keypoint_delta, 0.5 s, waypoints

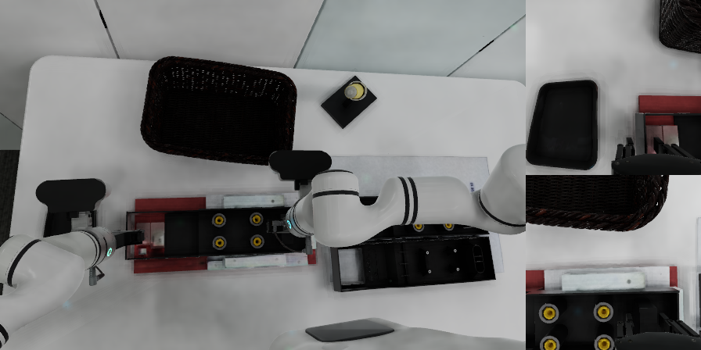R 158 798 74, 0 100 1, 100 0 4, 37. L -153 816 58, 12 98 18, 99 -13 5, 28. Camera 858, 13 97 22, 99 -14 0

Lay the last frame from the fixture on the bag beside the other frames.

R499504498526501500476501498 L500504500474503499530495502
